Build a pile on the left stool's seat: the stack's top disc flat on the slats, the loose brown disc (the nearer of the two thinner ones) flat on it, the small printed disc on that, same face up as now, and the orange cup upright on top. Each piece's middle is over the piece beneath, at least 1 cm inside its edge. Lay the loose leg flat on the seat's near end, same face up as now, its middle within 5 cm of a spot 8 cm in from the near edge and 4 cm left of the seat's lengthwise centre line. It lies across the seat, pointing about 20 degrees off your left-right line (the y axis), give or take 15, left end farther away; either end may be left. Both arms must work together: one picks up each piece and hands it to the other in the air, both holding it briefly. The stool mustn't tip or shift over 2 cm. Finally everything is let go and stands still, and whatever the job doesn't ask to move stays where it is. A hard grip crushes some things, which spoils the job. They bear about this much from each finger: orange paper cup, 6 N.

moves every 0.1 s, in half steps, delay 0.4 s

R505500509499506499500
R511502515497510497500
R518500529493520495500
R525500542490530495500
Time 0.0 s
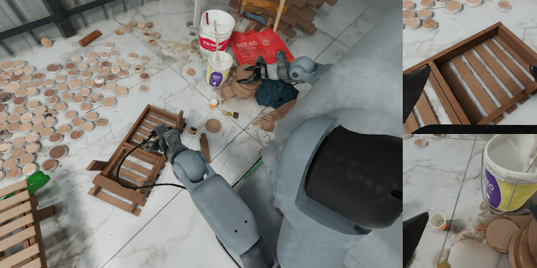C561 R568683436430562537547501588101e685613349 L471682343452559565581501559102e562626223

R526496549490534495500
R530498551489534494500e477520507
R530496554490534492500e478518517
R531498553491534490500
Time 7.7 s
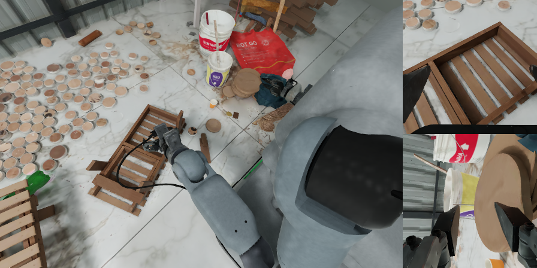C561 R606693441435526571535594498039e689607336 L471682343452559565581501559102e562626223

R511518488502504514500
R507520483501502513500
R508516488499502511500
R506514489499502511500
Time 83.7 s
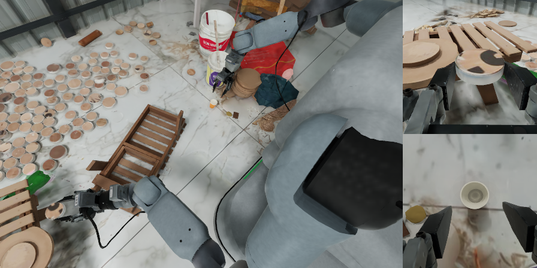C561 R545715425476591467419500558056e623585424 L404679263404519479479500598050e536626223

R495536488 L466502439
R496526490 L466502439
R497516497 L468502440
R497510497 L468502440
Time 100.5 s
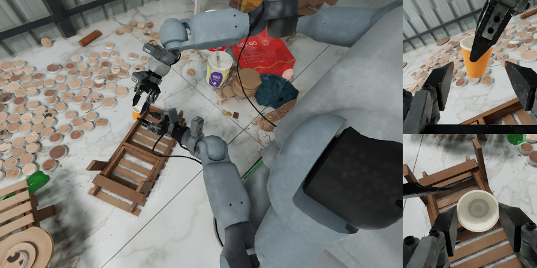C561 R455662352458570442422504562041e575589407 L460663351414517548551538577056e546630229

L485504508
L490502504
L490502504e483502505
L488504505e481502506
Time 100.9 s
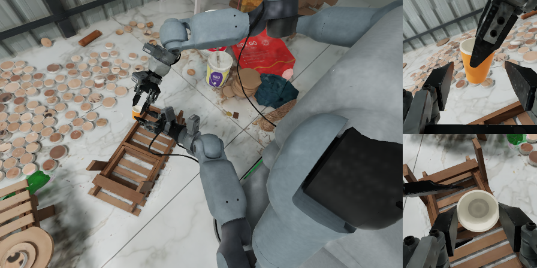C561 R455662352458570442422504562041e575589407 L457664352414517548551538577056e545631231

L491500505
L497502503499500499495
L500502500499500499495
L500500503500500500495
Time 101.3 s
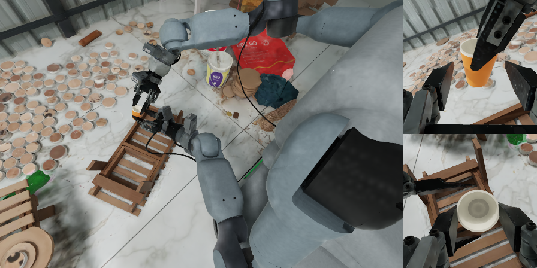C561 R455662352458570442422504562041e575589407 L454664354414517548551538578056e543632232

L500500503500500500495
L500500500500500500495
L500500500500500500495
L500500500500500500495
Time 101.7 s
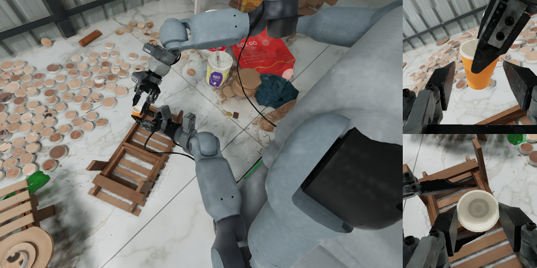C561 R455662352458570442422504562041e575589407 L454664354414518548551538578052e542632232

L500500500500500500495
L500500500500500500495
L500500500500500500495
L500500500500500500495
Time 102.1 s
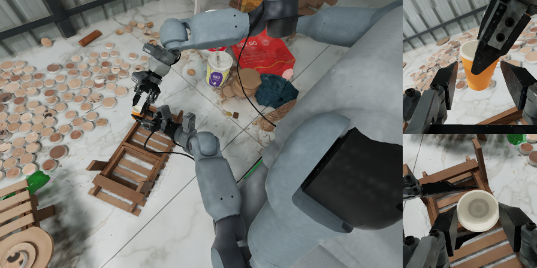C561 R455662352458570442422504562041e575589407 L454664354414518548551538578045e542632232

L500500500500500500495
hold
hold
hold
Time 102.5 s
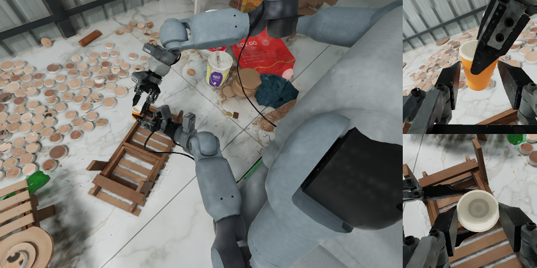C561 R455662352458570442422504562041e575589407 L454664354414518548551538577039e542632232

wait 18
L501498501
L501496501
L501494501
L501492501
L501492501
L501494501
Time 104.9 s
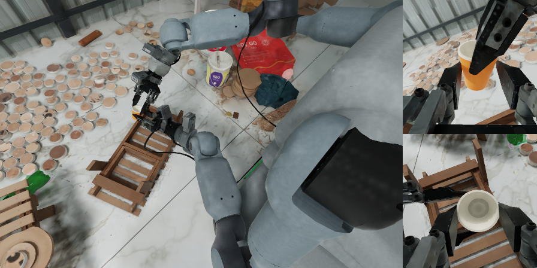C561 R455662352458570442422504562041e575589407 L454664354414518548551538577037e542632232

L501494501
L501494501
L500494503
L500496503
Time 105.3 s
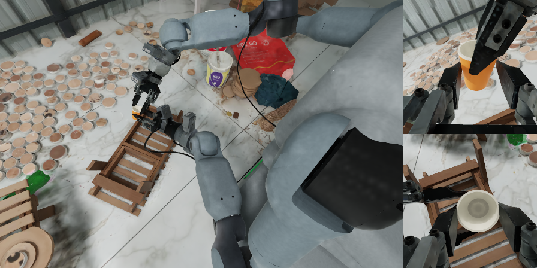C561 R455662352458570442422504562041e575589407 L454664354414518548551538577037e542632232

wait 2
R499500501500502500514
R499500501500502500514
R501500499499500501510 L499502499501498499500
L500504497
L500504497500496500500
L499504499
R501496501 L500502500501498499500
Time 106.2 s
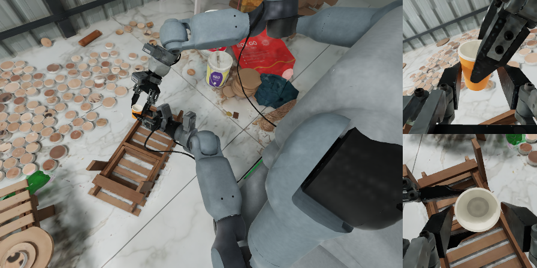C561 R455662352457570443422504563054e575589407 L454663354414517548550537578037e542632233

R503494503
R509486513 L500502497501496499500
R513476520 L497502494
R518464529 L488502478503494500500e488494489
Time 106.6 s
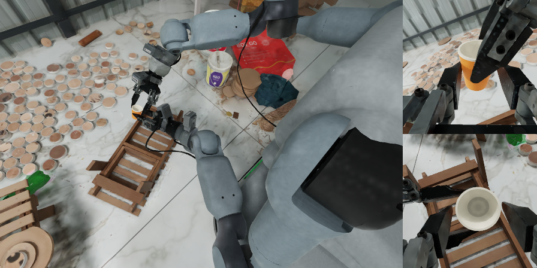C561 R455662352457570442422504563055e575590407 L454663354413517546549537579037e543632233

R523458531 L479504462503494500500e487490480
R524458532 L473506452503494500500
R524458530 L468508440504490499500
R519466524e519472524 L465506435506486497500
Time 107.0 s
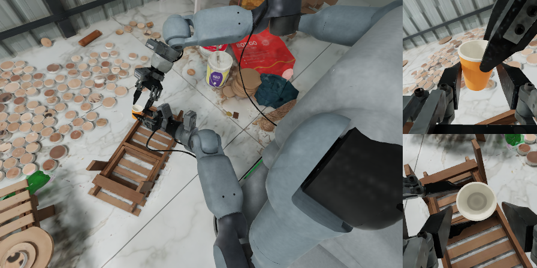C561 R458658356457569442422504563055e579588410 L453663352412517544547535581037e543632233

R513472518e513474518 L465506435507484499500
R509488510 L465504435507484499500
R506496503 L465508432507484499500
L464506430507482499500
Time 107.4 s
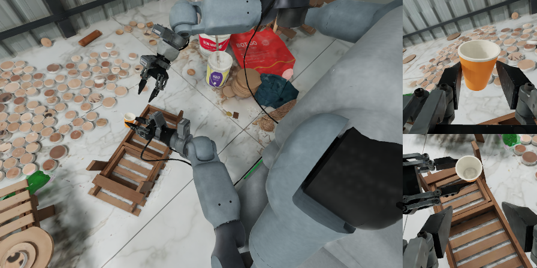C561 R462651362457569442422504563055e583584415 L448664343410516540543533584037e542630229

L464510430506482497500
L464508433507484499500
L465508435507484499500
L465508432504484499500
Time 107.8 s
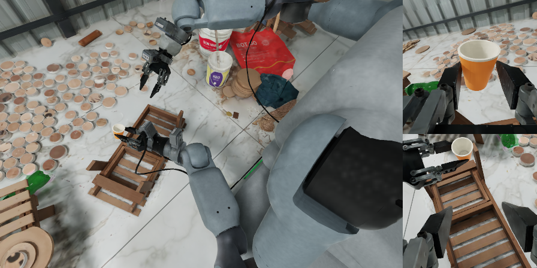C561 R463648364457569442422504563055e585581417 L441665330406515531534527590037e544629226

L465506432506484500500
Re497488503 L464508430507482499500e517500501
Re496486504 L464510430506482497500e517502504
L467508433507484499500
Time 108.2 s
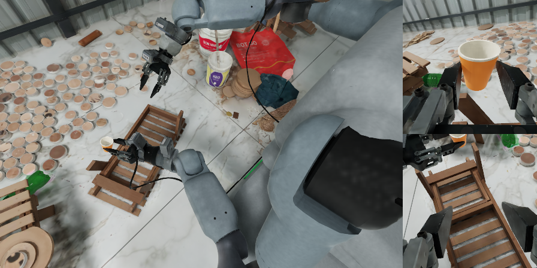C561 R464648364457569442422504563055e585581417 L432666316403515520523522595037e546628224

L467508433507484499500
L467510433506484497500
L467508433507484499500
L467508433507484499500
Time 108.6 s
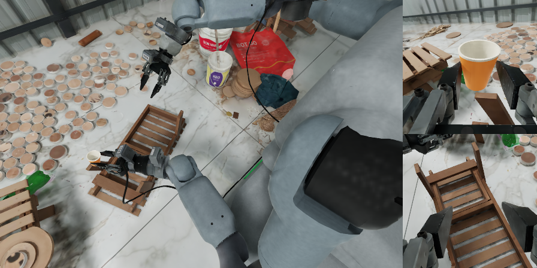C561 R464648364457570442422504563055e585580417 L425667302401514509512516598037e548628224

L467510433506484497500
L465506435507484499500
L462504434507484499500
L465504437507484499500
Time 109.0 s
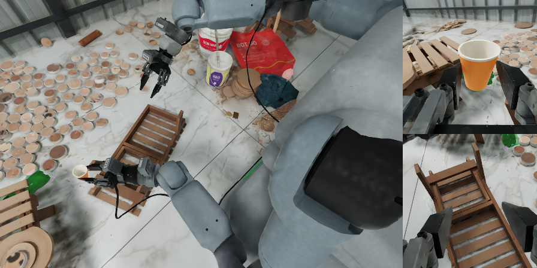C561 R464648363457569442422504563055e585580417 L418668289401515499501511599037e548628224

L469502445506486500500
Re497488503 L478504461504490499500
Re497488503 L482504468504492499500
L483502472503494500500
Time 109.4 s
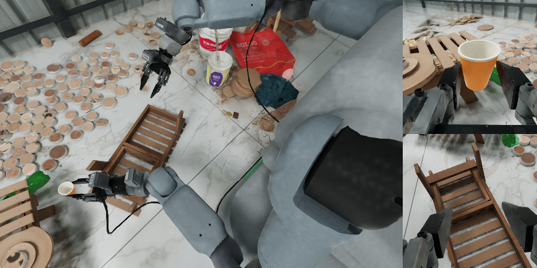C561 R464648364457569442422504563055e585579417 L411670276402517489490506599037e547628224

L484502474503494500500
L488502478503494500500e504506510
L491500481e504506510
L495502486501496499500
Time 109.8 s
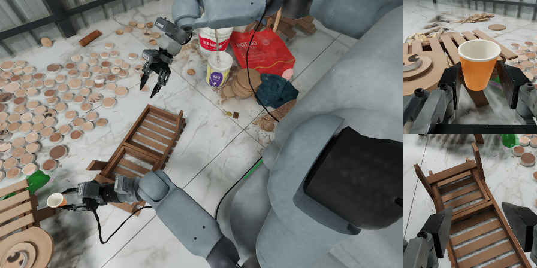C561 R464648364457569442422504563055e584578418 L408670270403518484484503599037e546628225

L495504486
L494504487503496500500
L492504485
L495502488501496499500
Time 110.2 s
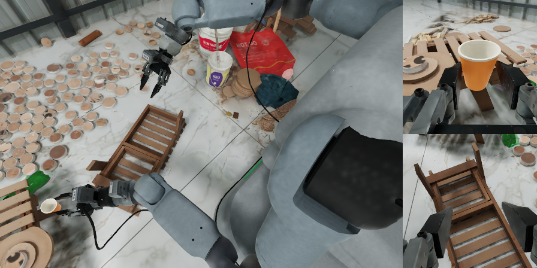C561 R464648363457569442422504563055e584578418 L405670265403518481481502598037e546629226

L499502493
hold
hold
hold
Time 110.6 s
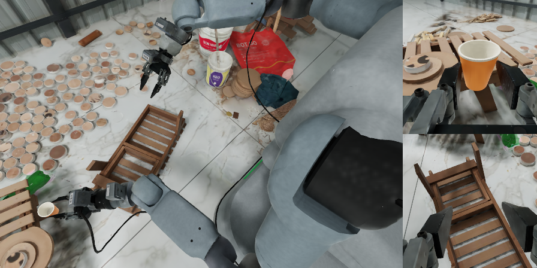C561 R464648364457569442422504563055e584578418 L404671263404519480480501598037e546629226

L495502491
L490502482
L479502465
L473502449
L471504438
L469506436
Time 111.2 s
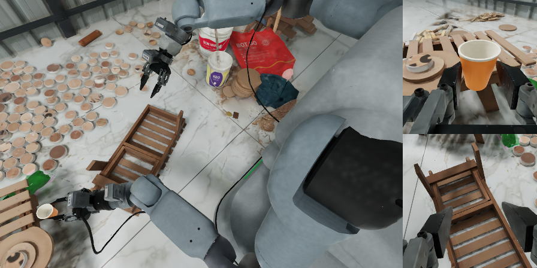C561 R464648364457569442422504563055e584578418 L403671262404519479479500598037e545629226

L466506436
L468506435
L469506436
L469506436
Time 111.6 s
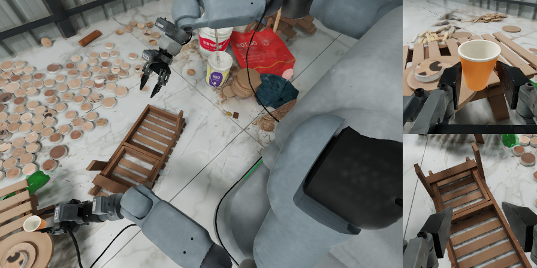C561 R464648364457569442422504563055e584578418 L397671251404519479479500598037e542627223

L470510440
L473512443
L481520458
L486522470e491506511
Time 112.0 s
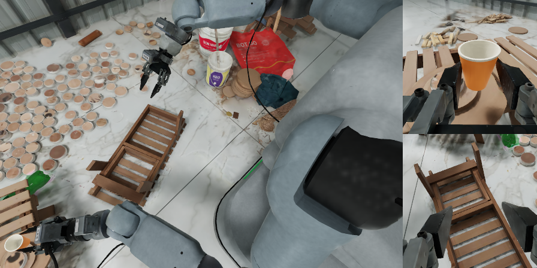C561 R464648364457569442422504563055e584578418 L390672239404519479479500598037e539624220

L494524484
L496520490
L499514499
L500510500
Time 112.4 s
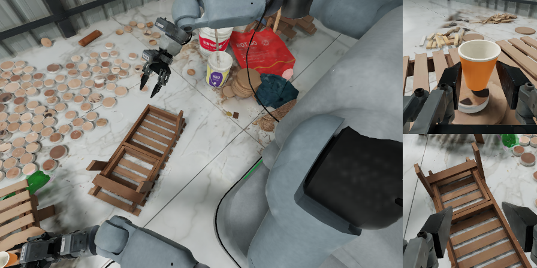C561 R464648364457569442422504563055e584578418 L386674231404519479479500598037e536623219

L503506503500500500518
L503504503500500500518
L500502503500502500512
hold
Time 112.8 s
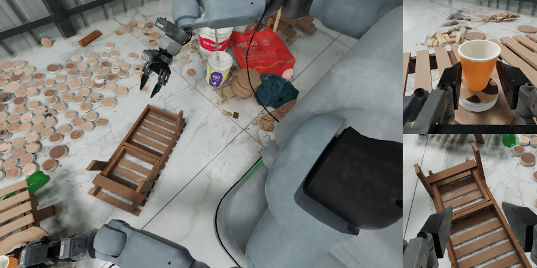C561 R464648364457569442422504563055e584578418 L385677229404519478478500598037e536624220

hold
hold
hold
hold
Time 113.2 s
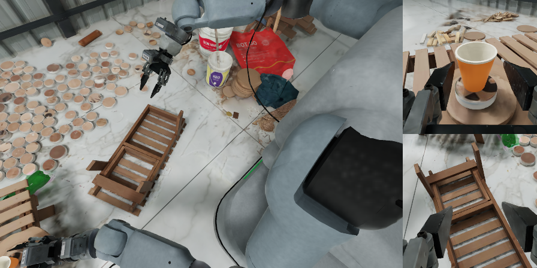C561 R464648364457569442422504563055e584578418 L385678230404519479479500598054e536625220

hold
L506500500
L510500502
L528496507
L545494511
L555486513
L556476514
L550460514
